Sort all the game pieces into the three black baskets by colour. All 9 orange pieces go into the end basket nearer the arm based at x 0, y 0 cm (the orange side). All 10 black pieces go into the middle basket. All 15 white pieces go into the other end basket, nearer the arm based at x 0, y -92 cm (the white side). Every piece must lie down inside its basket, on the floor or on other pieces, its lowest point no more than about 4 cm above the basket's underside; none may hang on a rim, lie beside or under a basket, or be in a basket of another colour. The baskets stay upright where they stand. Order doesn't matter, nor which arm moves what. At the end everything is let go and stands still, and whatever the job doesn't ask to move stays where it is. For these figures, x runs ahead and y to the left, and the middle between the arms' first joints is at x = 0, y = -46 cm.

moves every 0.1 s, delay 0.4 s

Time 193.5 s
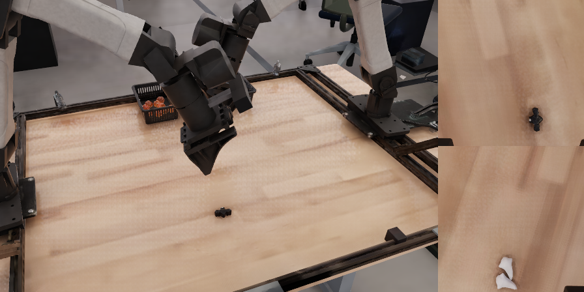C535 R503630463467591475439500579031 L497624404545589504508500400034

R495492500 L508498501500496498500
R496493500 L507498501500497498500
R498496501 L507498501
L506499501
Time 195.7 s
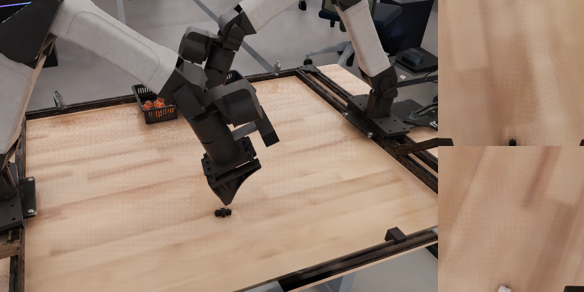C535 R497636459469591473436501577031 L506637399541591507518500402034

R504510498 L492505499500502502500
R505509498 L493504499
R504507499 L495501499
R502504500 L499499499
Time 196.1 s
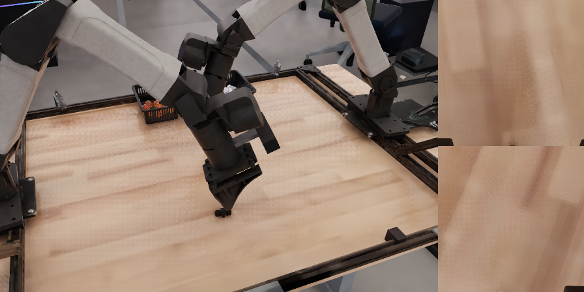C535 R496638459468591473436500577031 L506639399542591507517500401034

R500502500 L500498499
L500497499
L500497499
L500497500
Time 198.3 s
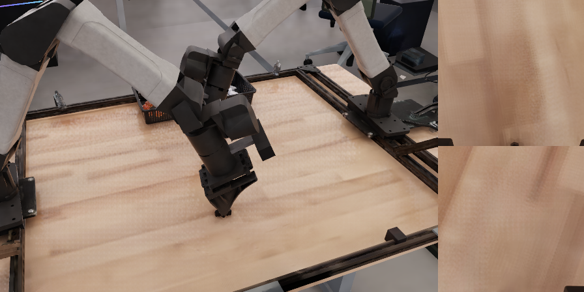C535 R497644459469591474437501577031 L504642399541591507516501401034

L498509500
L498505500
hold
hold
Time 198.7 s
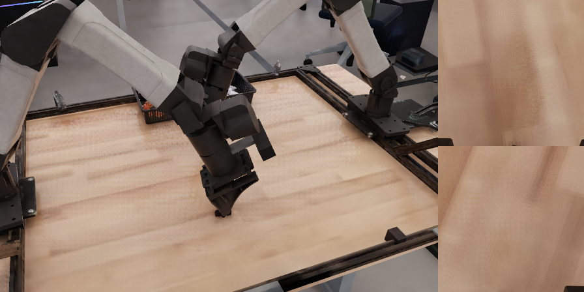C535 R497644459469591474437501577031 L505643399542591507516500401034

hold
R500500500500500500469 L500499500500500500466
R500501500500500500469 L500499500500500500466
R500501500500500500482 L500499500500500500480
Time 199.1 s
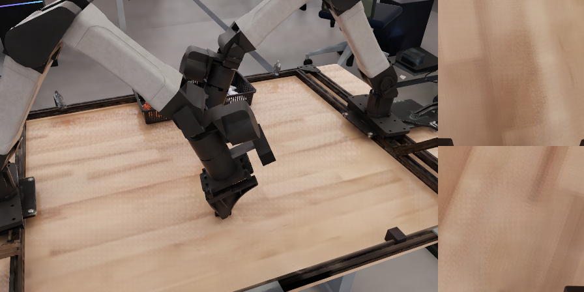C535 R497645459469591474437501577031 L504645399540591507516501401034

R500500501500500500486 L500499500500500500484
R500500501500500500486 L500499500500500500484
R500500500500500500486 L500499500500500500484
hold
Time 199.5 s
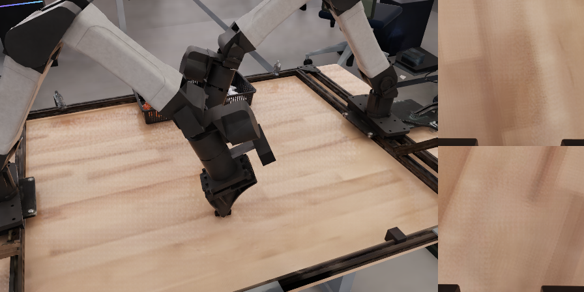C535 R497645459469591474437500577014 L504645399540591507516501401017

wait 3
R499481501500500501490 L501482500500501499490
R498461501499500503490 L503465501500501497490
R501437504499501503490 L499444511499501497490
R502414506498501504490 L497424520499501495490
R506411524495503508490 L492428545500500492490
R512422544493505510490 L485443566501499492490
R518448567492508512490 L480467581503498492490
R518471578491509513490 L478486586504499494490
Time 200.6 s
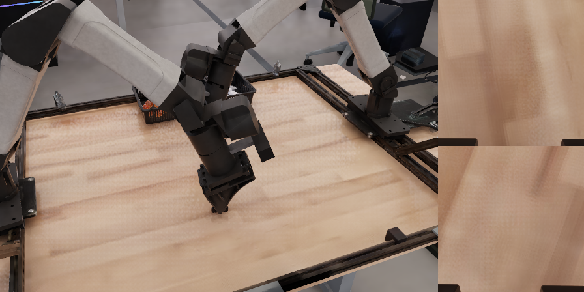C535 R499640459471592474437502577014 L503640399538592506515500401017

R516484577491509515490 L480494583504500493490
R508483573490508520490 L488489581504502489490
R502477570492506523490 L496484583505502486490
R499473571493505526490 L501484587506502484490
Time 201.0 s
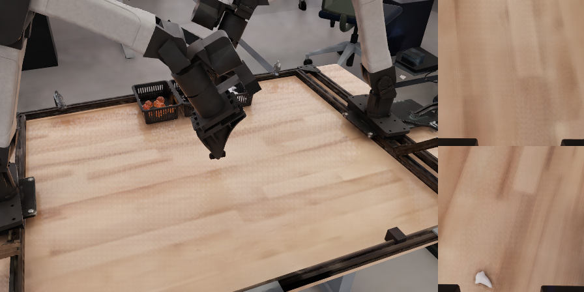C535 R501620475458587473444499583014 L500623422547588510522499403017

R494488552495502521490 L501483588507502484490
R494506532496499515490 L502484589508502484490
R493515517497497511490 L500485588508502486490
R492519512497496510490 L498485587508502487490
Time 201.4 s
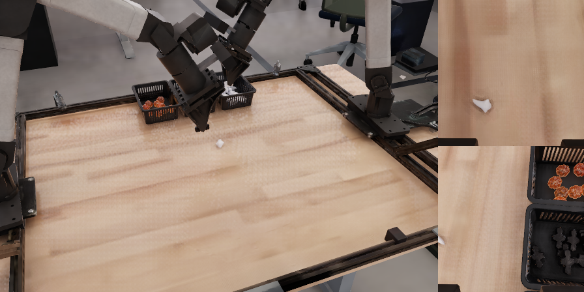C535 R509622502446580473459504591014 L492624451550585514529498404017

R494518511498497508490 L495487583506502489490
R493512511500499507490 L491490581504501490490
R491509507501498507490 L494503577505502491490
R491509504502498506490 L496518572505502492490
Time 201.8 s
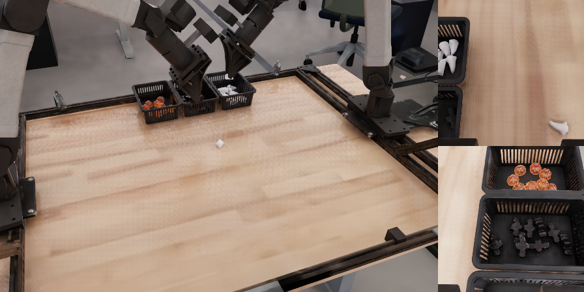C535 R509626515436571472463503593014 L488621480560577521534499406017

R492508503501498505490 L500539545502503495490
R494506501501498504490 L503551523500504497490
R494503501501498504490 L507544504500505499490
R494502500501498504490 L509532500501504498490
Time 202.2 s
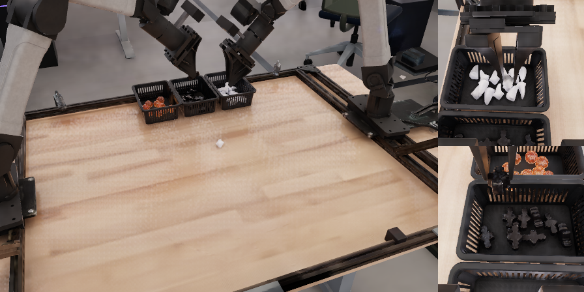C535 R509633518434569472464504593014 L484620510567569528538500408017

R494500500500498504514 L508515501503503498514
R495498500500498503512 L508505502504503498512
R496494499500498503512 L506499502503502498511
R497490499500498503500 L505498500
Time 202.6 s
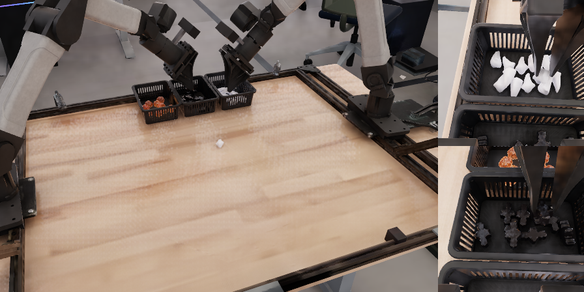C535 R509637518433569472463503593014 L481636518567569526538497408017

R496467501501498504500 L504474500503502499500
R494445502502498506500 L504449501504502498500
R494427490503492504500 L493431494502495501500
R492414479505485504500 L484415488502489503500
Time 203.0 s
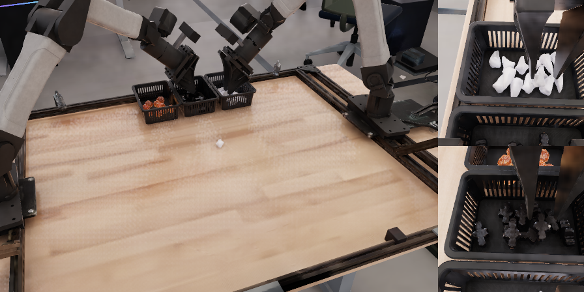C535 R508638518433569472463502593026 L482637519569568526537499407027

R494443453508470495506 L465425469499479507506
R501481426510456484506 L450446451495471511506
R509509408514446477510 L436474438489465515508
R516523408517442474506 L430493438485460517500
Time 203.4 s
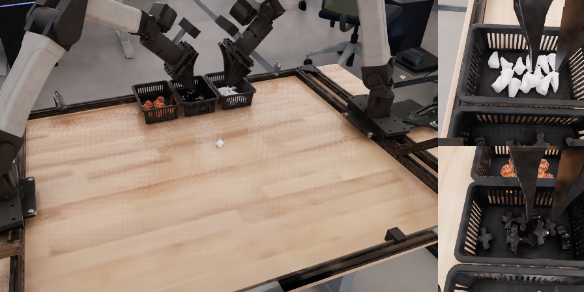C535 R508629518433569471461501592026 L481631517567569526538498408027

R519523417520444479509 L433499447485462515505
R514515425521447486505 L435496452487466513500
R511516447517462493500 L450491465492475508500
R506520465512475497500 L462488475496482505500
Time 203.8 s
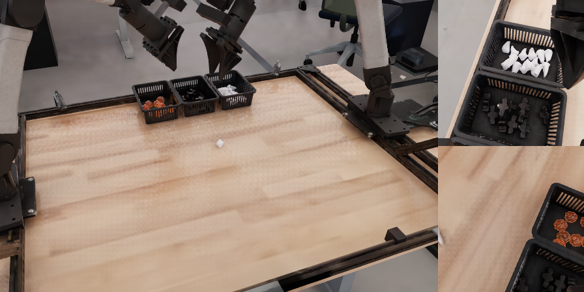C535 R500619496455577455425495566035 L467613503553576538560499420036

R505514488507488499500 L477489487499489503500
R501507504505496500500 L485493494500493502500
R499501507503499501500 L491495497500495501500
R498498505 L493495497500497501500
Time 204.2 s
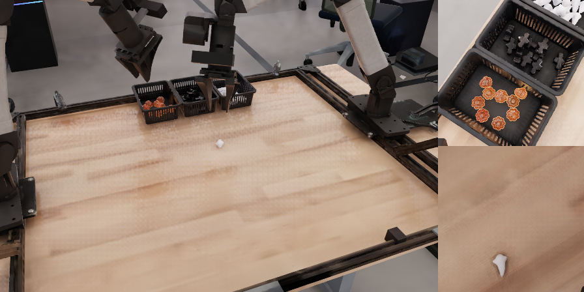C535 R502628468492589456402500518042 L451613488532586540579498439038

R498497504 L494495497
R498497503 L494494498
R499497503 L495494498
R499497502 L496495499
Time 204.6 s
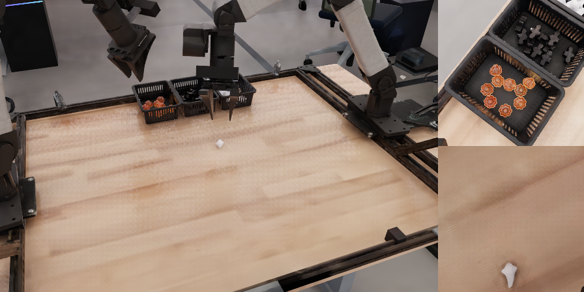C535 R503631467496591459401501512042 L448612487529587541583499444038

R499497501 L498497499
R499497500
R499497500
R499497500
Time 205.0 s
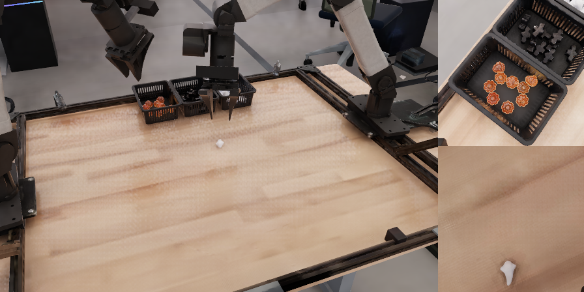C535 R503631468496592460401501512042 L447611486527587541584500445038

R499497499
R499497499
R500498500
R499498500
R499498500
R500498500
R499494494500506501500
R497491489501511503500
R496495484500517503500
R496499479499521504500
R497517479499519502500
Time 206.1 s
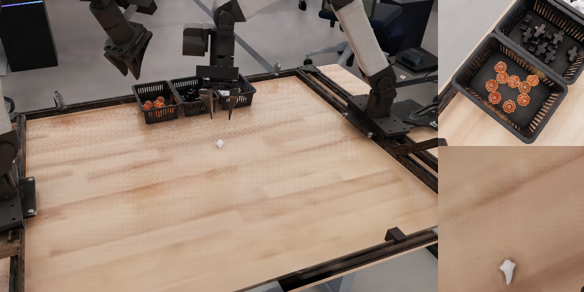C535 R503631468496592460401501512042 L446611486527587542584500446038

R497533483499517500500
R496534490500512500500
R496532495500508500500
R497527496500505499500
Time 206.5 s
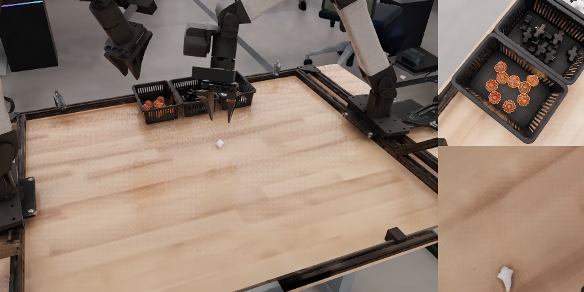C535 R503632465490592462403500526042 L446611486527587542584500446038

R499523496500503499500
R500519496
R502517496499500499500
R503515496
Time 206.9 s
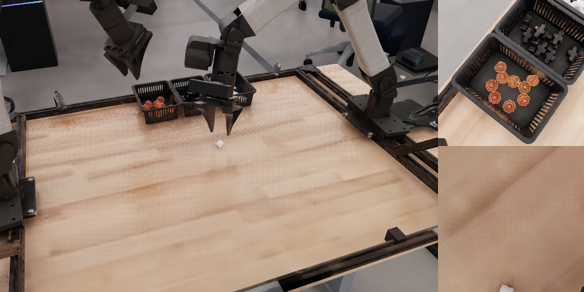C535 R503639462485592463407499536042 L446611486527587542584500446038

R504514496
R505513496499500497500
R505513497499500497500
R506512496499500497500
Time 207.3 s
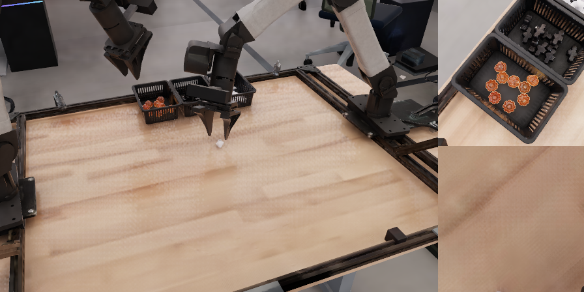C535 R501641462483592463407498537042 L446611486527587542584500446038

R506511497499500497500
R504506497
R501502496
R500499497
